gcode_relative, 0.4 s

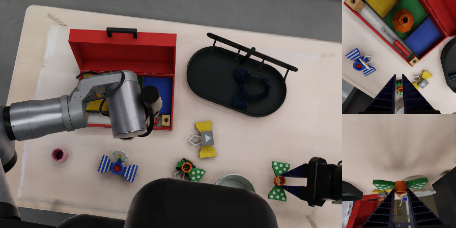R 210 -287 65, -3 60 -80, -100 2 5, 27. L 301 105 146, 6 -2 -100, 78 -62 6, 15. Camera 137 10 1222, 18 2 -98, 14 -99 0

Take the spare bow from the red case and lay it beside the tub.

T1 G91 G1 X-1.6 Y-1.6 Z-2.6 A-0.2 B-0.6 C0.2 S0.0
T2 G91 G1 X-0.4 Y-0.1 Z-0.4 A0.1 B-0.1 C-0.7 S14.0
